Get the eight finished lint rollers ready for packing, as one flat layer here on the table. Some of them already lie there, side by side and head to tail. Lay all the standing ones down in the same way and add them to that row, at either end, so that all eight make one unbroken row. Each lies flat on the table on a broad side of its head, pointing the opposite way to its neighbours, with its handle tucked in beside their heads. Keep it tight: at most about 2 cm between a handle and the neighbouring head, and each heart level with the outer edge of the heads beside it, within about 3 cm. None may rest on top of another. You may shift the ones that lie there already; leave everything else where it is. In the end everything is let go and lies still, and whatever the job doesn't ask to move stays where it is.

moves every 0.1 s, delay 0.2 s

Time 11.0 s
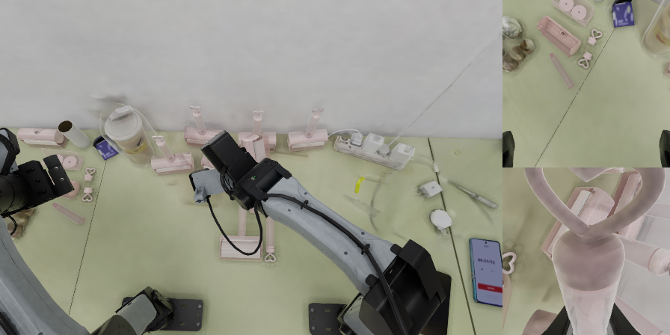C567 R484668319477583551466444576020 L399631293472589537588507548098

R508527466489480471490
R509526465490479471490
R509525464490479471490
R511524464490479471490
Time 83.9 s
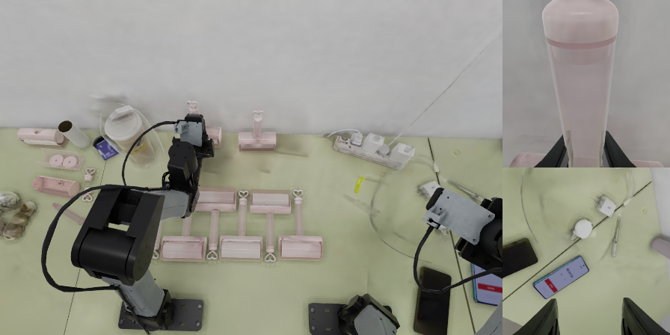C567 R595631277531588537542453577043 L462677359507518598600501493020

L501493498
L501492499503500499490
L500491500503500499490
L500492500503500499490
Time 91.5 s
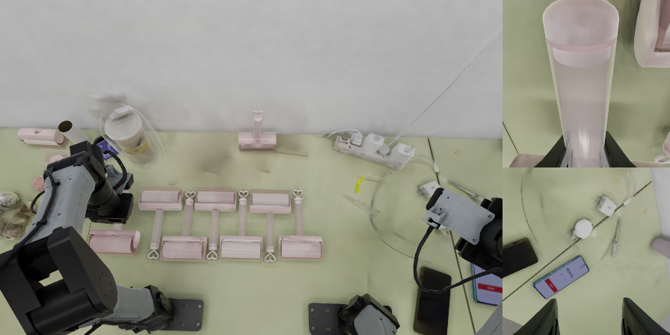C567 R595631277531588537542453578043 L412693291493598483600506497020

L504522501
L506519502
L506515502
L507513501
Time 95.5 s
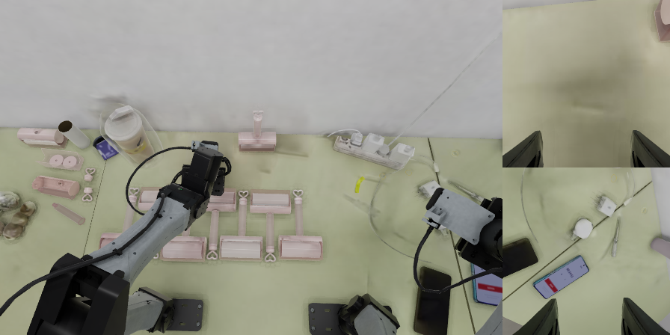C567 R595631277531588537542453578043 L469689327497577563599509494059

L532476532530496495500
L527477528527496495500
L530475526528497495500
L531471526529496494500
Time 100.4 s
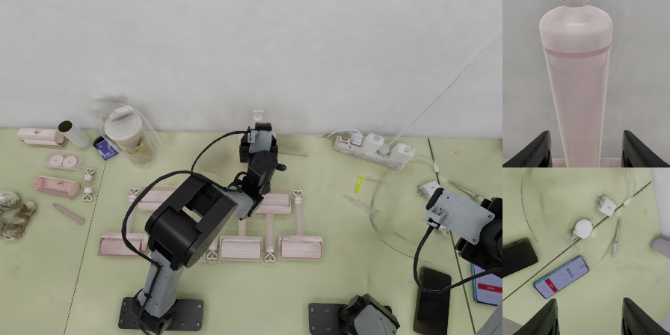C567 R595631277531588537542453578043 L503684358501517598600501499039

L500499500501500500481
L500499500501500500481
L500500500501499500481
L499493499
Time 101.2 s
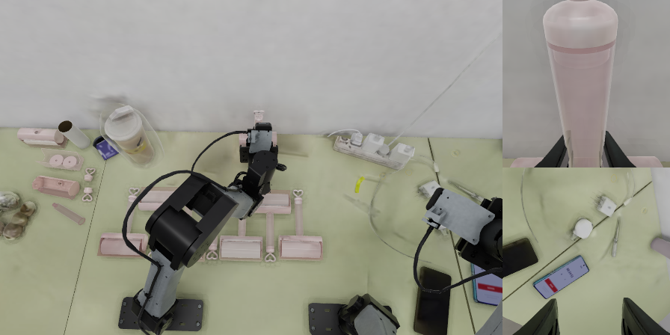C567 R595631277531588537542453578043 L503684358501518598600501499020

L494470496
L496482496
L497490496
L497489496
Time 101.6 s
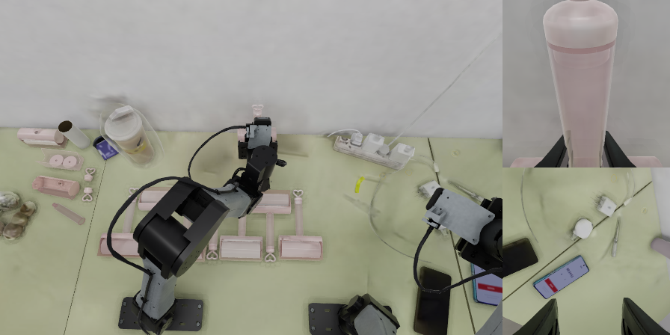C567 R595631277531588537542453578043 L502678358501518598600501499020

L497488497
L498487497
L499487499
L499492499
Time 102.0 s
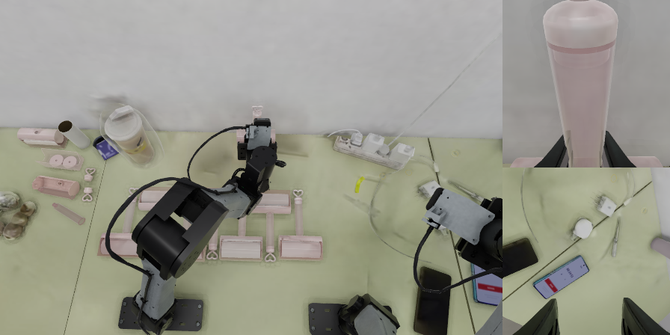C567 R595631277531588537542453578043 L502678358501519598600502499020

L499498500
hold
hold
hold
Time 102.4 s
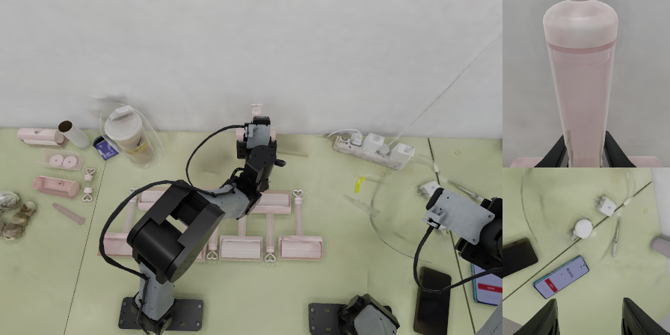C567 R595631277531588537542453578043 L501676357501517598600501499020

L506498497499504503490
L512495493498507507490
L521492487497511512490
L527490483496514516490
L534492480496517519490
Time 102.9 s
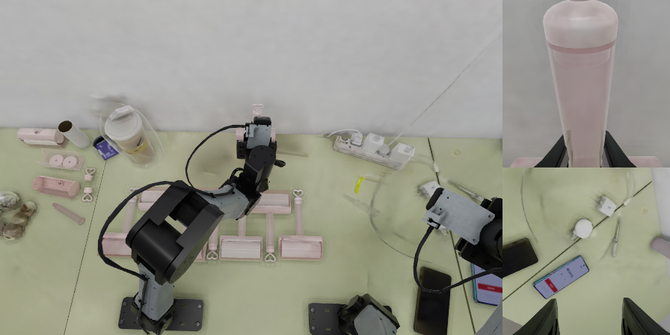C567 R595631277531588537542453578043 L502675357503518598600505496020

L536497479495519522490
L533502481494519524490
L531504483494519524490
L531502485494520524490
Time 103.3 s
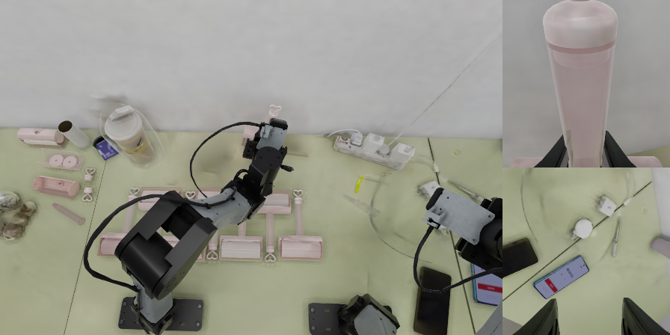C567 R595631277531588537542453578043 L510671352515521597596520481020

L533499486495520523490
L534495488497521522490
L535494488498521521490
L533495487498521521490
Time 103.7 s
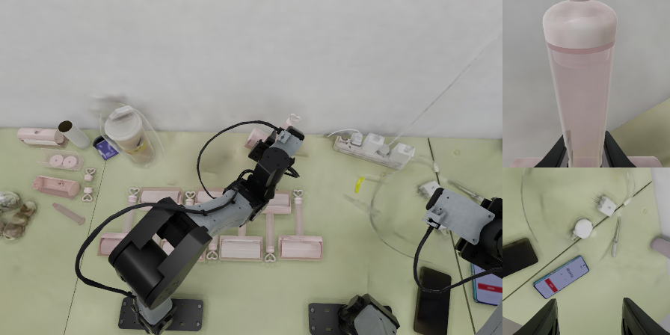C567 R595631277531588537542453578043 L517673347526532591584540463020

L532496486497521521490
L531496485497521521490
L530495484498521520490
L528496483498521520490
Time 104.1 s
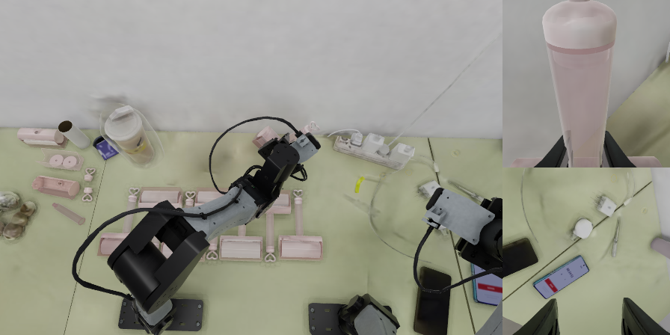C567 R595631277531588537542453578043 L525673344535540585565554447020

L527497482498521520490
L526497482498522520490
L525497482498522520490
L524499481498522521490
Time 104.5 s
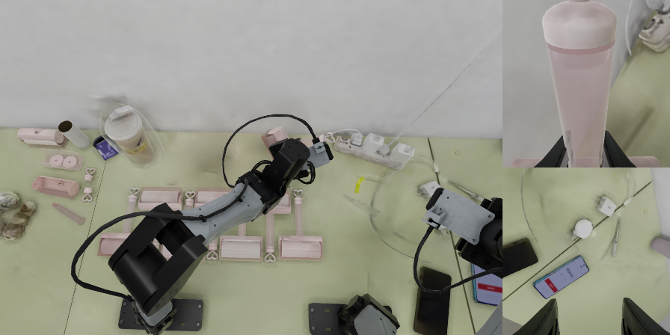C567 R595631277531588537542453578043 L531673340542550576542563435020

L523503479497522521490
L522506478497522521490
L521511477496522522490
L520516477496522522490
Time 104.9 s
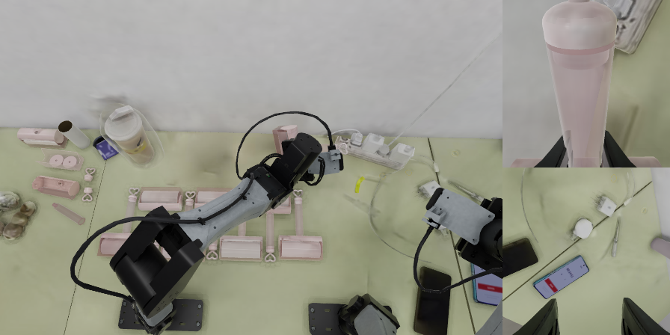C567 R595631277531588537542453578043 L537671336546558567516569429020

L519520477495522523490
L517524476495523524490
L515524475494523524490
L513523474495523523490
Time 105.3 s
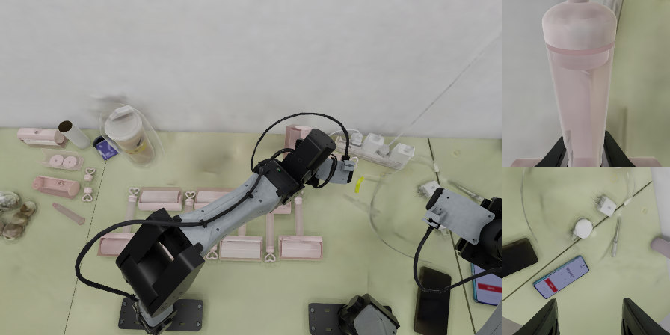C567 R595631277531588537542453578043 L543670331547568556486569429020

L513522473495523523490
L512522472495523523490
L511523472494523523490
L508523471494523523490
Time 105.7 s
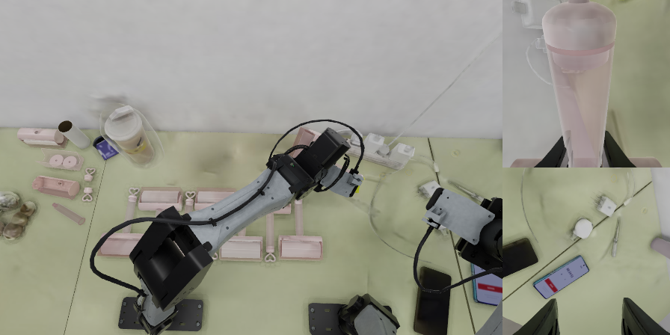C567 R595631277531588537542453578043 L546672326545576548462564434020

L506524471494523524490
L505525470494523524490
L504525469494523524490
L502526468494523524490
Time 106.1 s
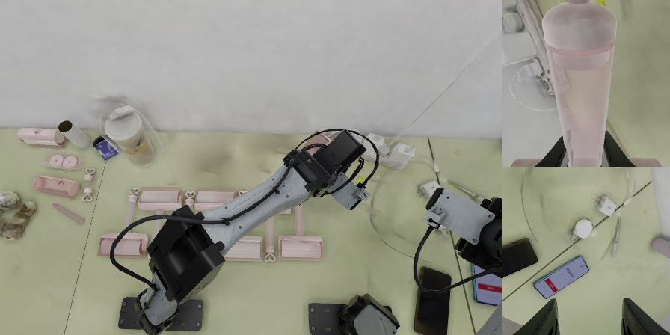C567 R595631277531588537542453578043 L550673321539584538438555444020

L500525467494523524490
L498525468495523524490
L497525468495523524490
L495526468495523525490
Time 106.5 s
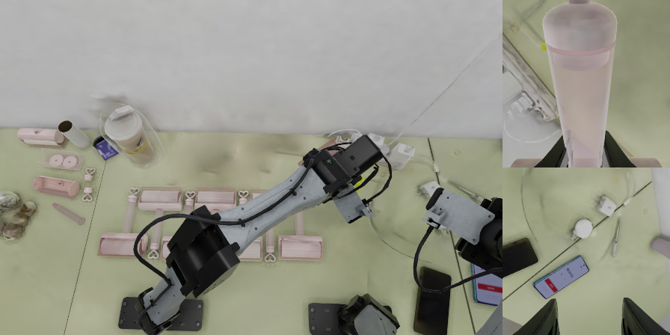C567 R595631277531588537542453578043 L553676314531590530419542459020

L494527468495523525490
L492528467495522526490
L490528468496521525490
L488525473496516522490
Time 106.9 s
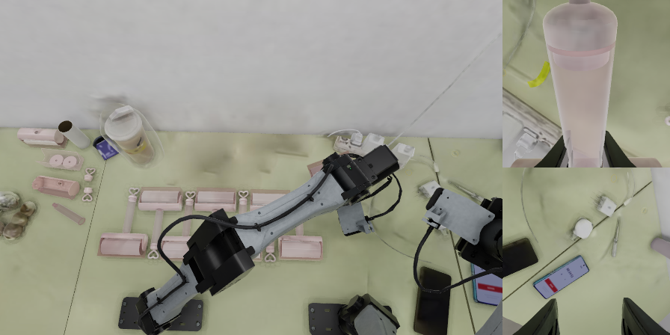C567 R595631277531588537542453578043 L555679306521595523405525481020

L487525477496512519490
L487523482496508516490
L489522484497506514490
L491522484497506513490
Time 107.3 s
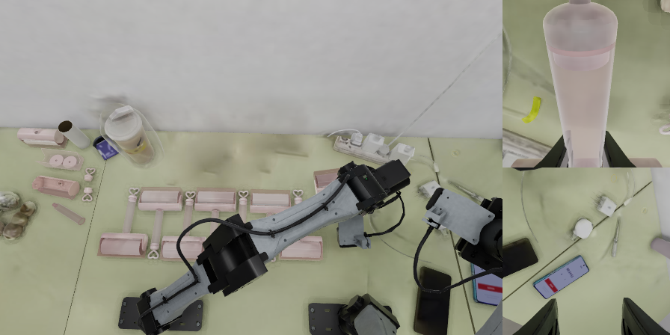C567 R595631277531588537542453578043 L555683301512597520401514494020

L492521484497505512490
L493520484497505511490
L493520485497505511490
L492519486497504511490
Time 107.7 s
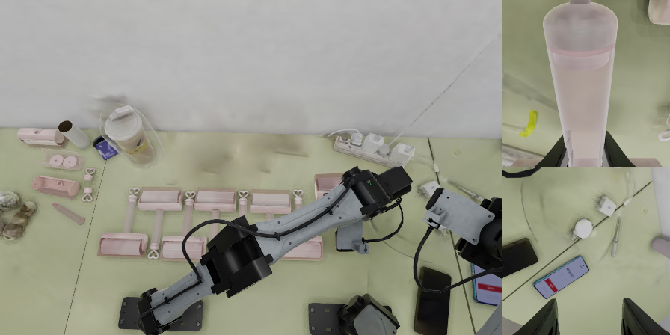C567 R595631277531588537542453578043 L555685299509598520400509499020

L492518488497503511490
L491516490497502510490
L491513491498501509490
L490513491498501508490
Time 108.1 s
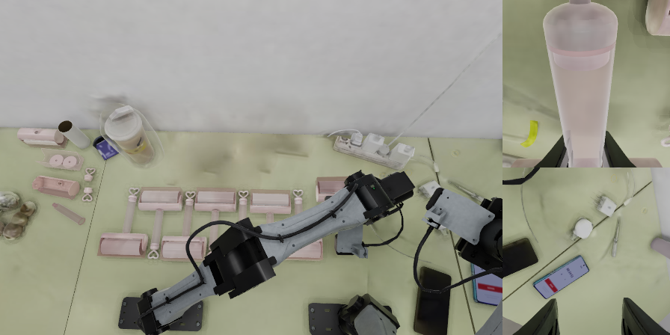C567 R595631277531588537542453578043 L556687297507598519400507502020

L491513491498501508490
L491512492497501508490
L492511494497500506490
L494505497498500504490
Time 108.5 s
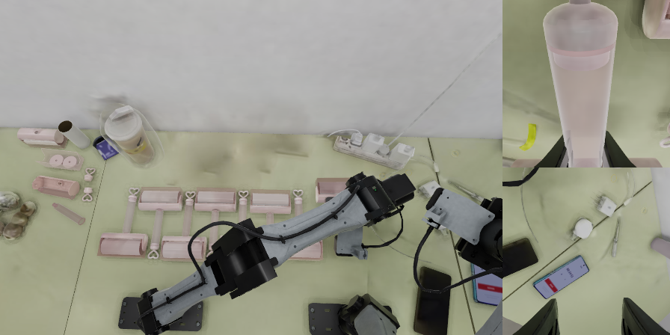C567 R595631277531588537542453578043 L555688296504598519400504503020

L497499499
L499497500
L501497501
L501497501
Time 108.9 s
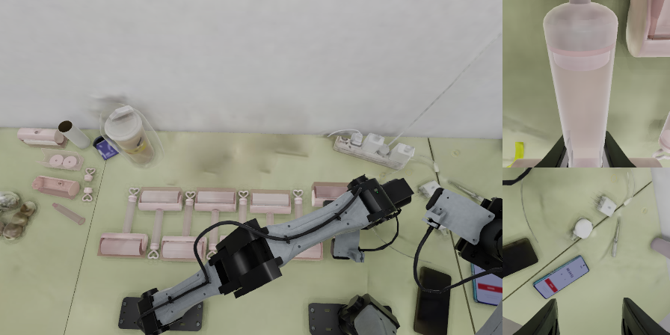C567 R595631277531588537542453578043 L553691295499599517400498504020

L501498501
L501498501
L501498501
L501498501
L501498501
L501498501
L501498501
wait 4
L500504500
L500510499501499500490
L499518498
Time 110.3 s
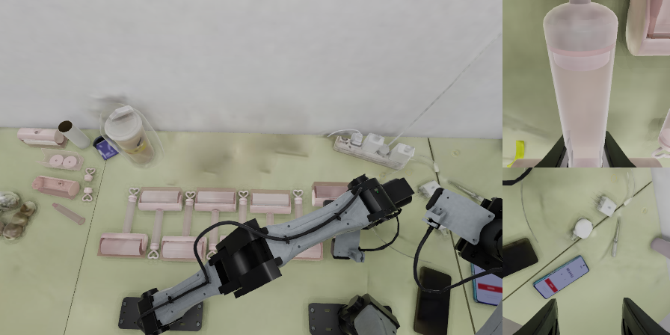C567 R595631277531588537542453578043 L553690295500599517400499504020

L496523496501500501490
L496521497
L497516498
L500508500503500497490
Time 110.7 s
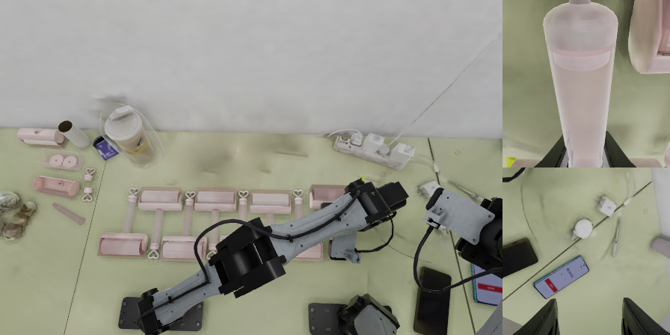C567 R595631277531588537542453578043 L552697294497599516400496504020

L499503500503500497490
L500499500503500497490
L498499499502500498490
L498499499
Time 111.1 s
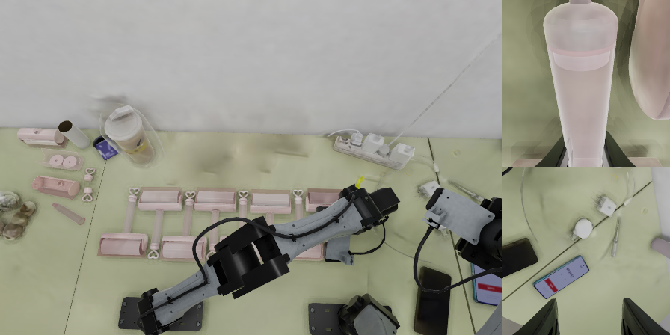C567 R595631277531588537542453578043 L551703294497598517400497503020

L497498498
L496498498500500500515
L496498497500500500515
L496498497500500500513
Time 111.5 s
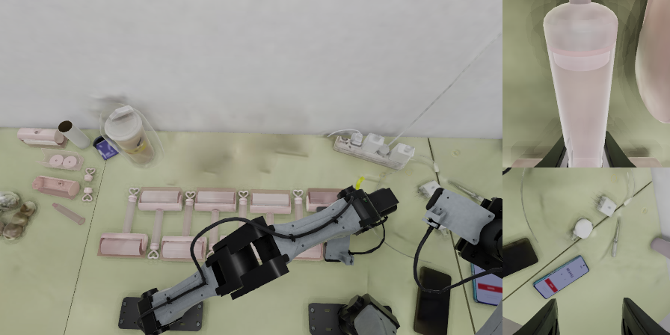C567 R595631277531588537542453578043 L551703295499598518400498503020

L495498497
L497496498
L499496499
L500494498500500500510
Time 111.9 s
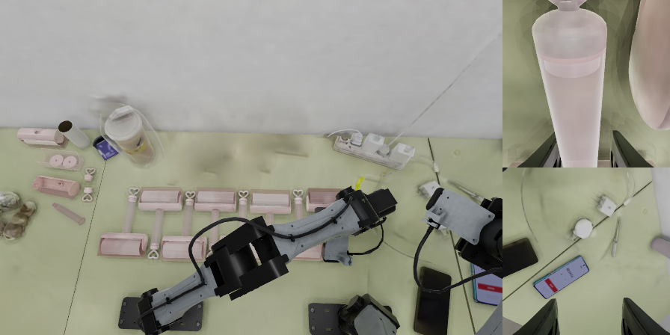C567 R595631277531588537542453578043 L551703294499598518400498503034

L499491496500500500510
L499483494500500500506
L499474493
L489463497500496500500
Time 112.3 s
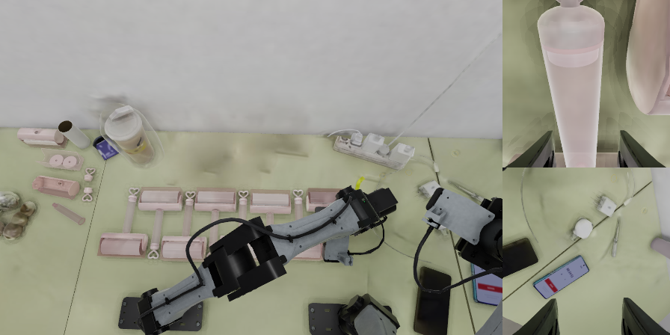C567 R595631277531588537542453578043 L551702294499598519400499503043

L480455502500492499500
L465450509500486497500
L455450514500483497500
L445457518500480497500
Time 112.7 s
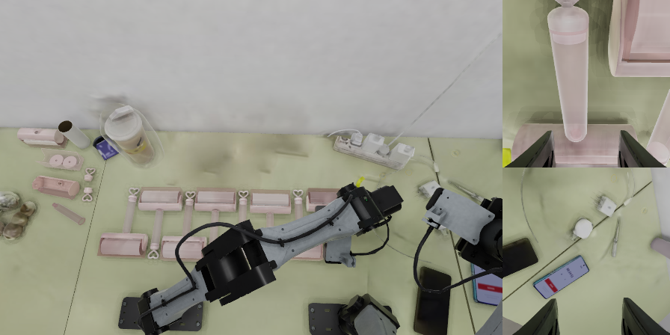C567 R595631277531588537542453578043 L548688293502598520400502500044

L443464518499479498500
L443469514499479498500
L445470513499479497500
L444471512500479497500
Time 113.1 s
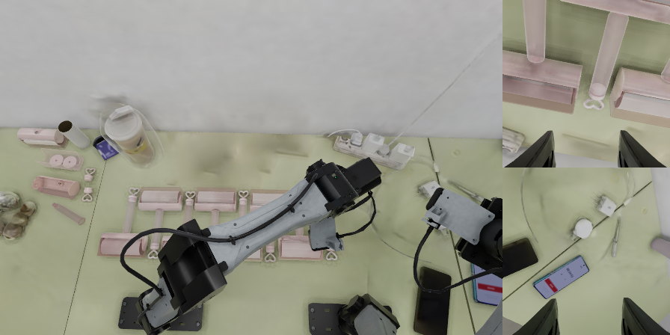C567 R595631277531588537542453578043 L533674300504597522402508482044

L444471512500479496500
L449476509500481496500
L454480507500483497500
L460485505499486497500
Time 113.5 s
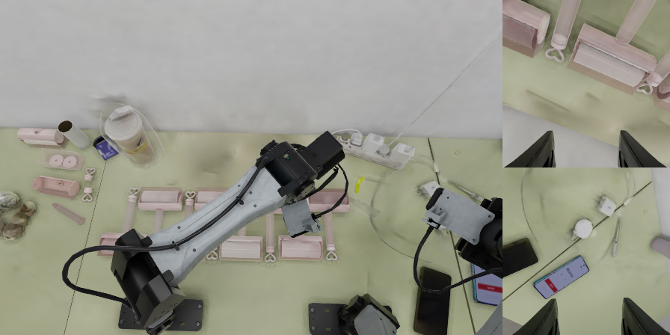C567 R595631277531588537542453578043 L515662305504597526409514462044

L462487504499486497500
L462487504500486497500
L463487503500486496500
L463486503500486496500
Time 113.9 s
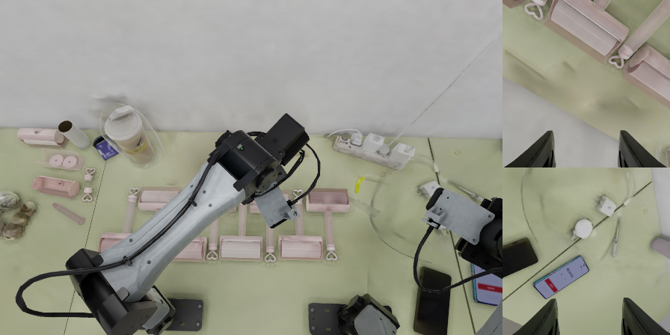C567 R595631277531588537542453578043 L500654307504596529416519449044

L462487503500486495500
L463488502499486495500
L463489500499486495500
L464488500499486494500
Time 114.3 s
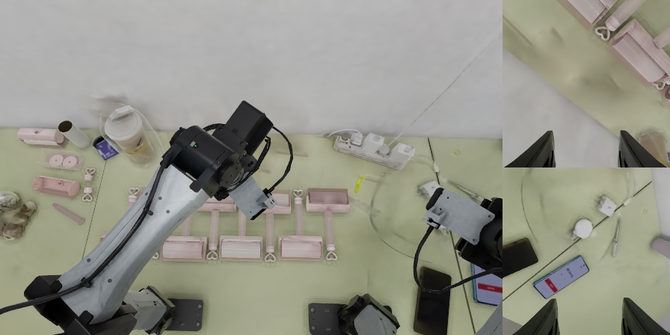C567 R595631277531588537542453578043 L487647309504594533426525438044

L464489500500487494500
L464489499500486494500
L464489499500486494500
L466489499500487494500
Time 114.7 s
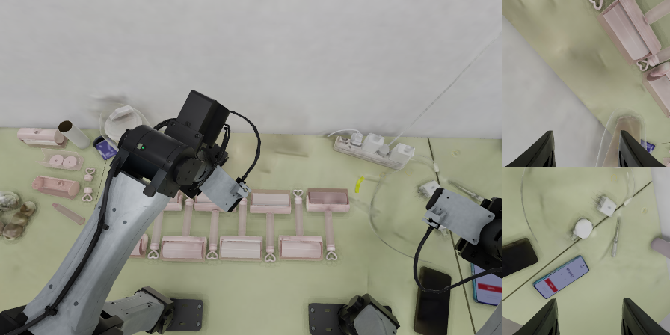C567 R595631277531588537542453578043 L473641310503593538438531428044

L465489499501487493500
L468488499502488493500
L472488499502489493500
L481491500502493494500
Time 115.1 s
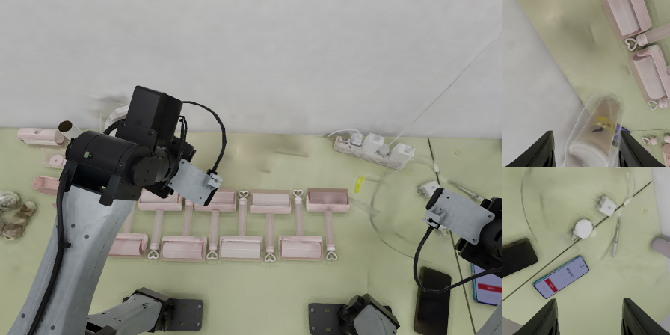C567 R595631277531588537542453578043 L459636309501591541453536419044

L486493502501495495500
L489493504502496496500
L491493504502496496500
L493492504502497496500
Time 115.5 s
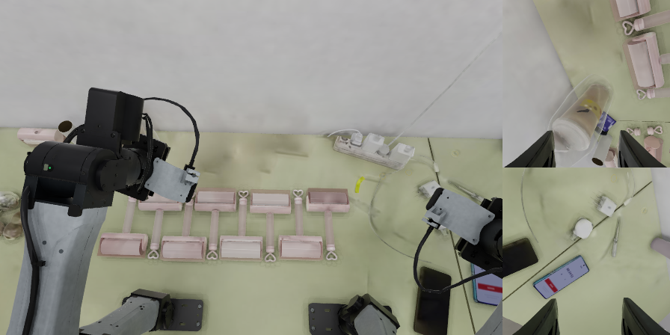C567 R595631277531588537542453578043 L450634308499590543465540415044

L494492504502498496500
L495492505502498496500
L495493505502499497500
L495493505502499497500
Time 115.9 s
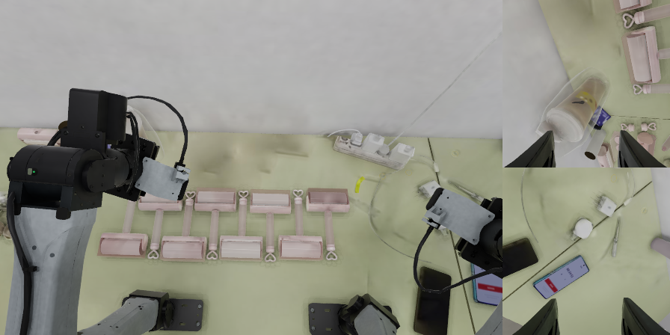C567 R595631277531588537542453578043 L447632307499590544469541414044

L496494505502499497500
L499494505502500497500
L502495506502501497500
L503496506501501497500
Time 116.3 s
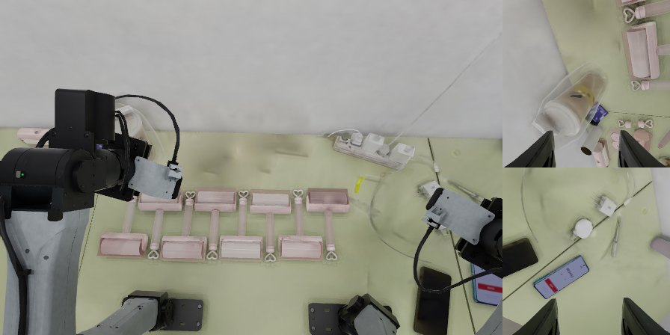C567 R595631277531588537542453578043 L444632307498590544472542414044

L503496507
L502496507
L502498506
L502502505
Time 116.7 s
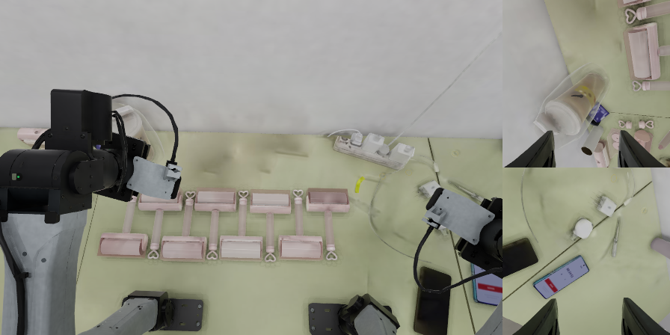C567 R595631277531588537542453578043 L444630307499589546473544414044

L501503504
L501501503
L500500501
hold
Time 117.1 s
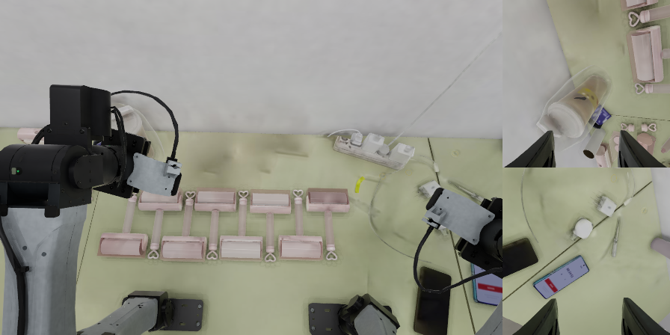C567 R595631277531588537542453578043 L445631308501589545473543414044

hold
hold
hold
hold
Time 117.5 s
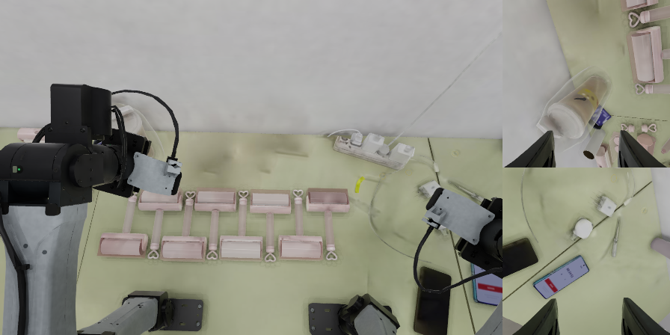C567 R595631277531588537542453578043 L445631308501589545473543414044

hold
hold
hold
hold
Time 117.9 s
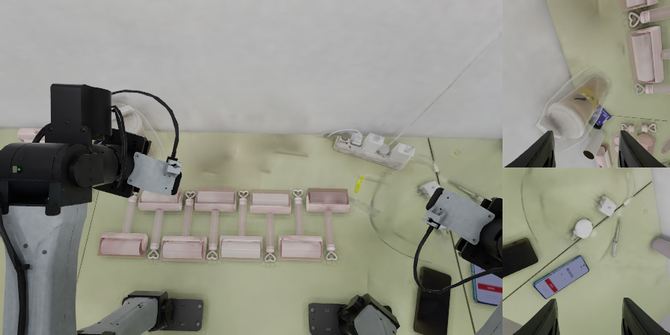C567 R595631277531588537542453578043 L445631308501589545473543414044

hold
hold
hold
